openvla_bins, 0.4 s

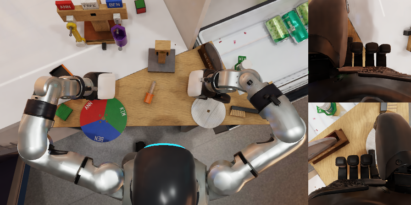R 201 -12 858, 36 59 72, -83 -15 54, 53, tips -66 66 189, -70 136 195, -56 85 122, -74 95 116, -93 101 109. L -212 -32 871, -37 16 92, -93 1 -37, 52, tips -25 -59 199, -26 -132 205, -29 -83 134, -49 -87 131, -70 -93 128. Camera 878, 0 -18 -98

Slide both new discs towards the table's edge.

128 131 128 129 128 128 150 128 128 128 128 128 128 128 128 128 128 128 128 128 128 128 128 128 128 128 128 128 157 128 128 128 128 128 128 128 128 128 128 128 128 128 128 128
